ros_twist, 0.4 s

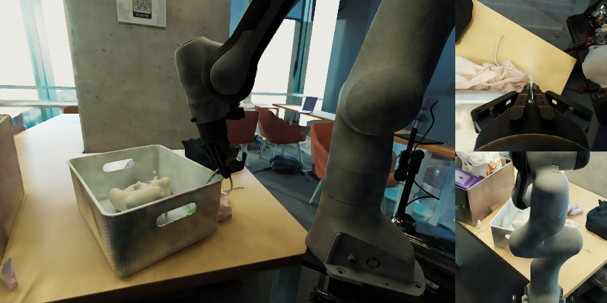R 309 -16 166, -18 -24 -95, -95 29 11, 6. Camera 17 513 415, 45 -84 -30, -87 -49 5

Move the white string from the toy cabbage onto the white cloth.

twist: {linear: {x: 0.103, y: 0.026, z: 0.103}, angular: {x: 0.16, y: -0.19, z: -0.02}}
gripper: {position: 0.000}
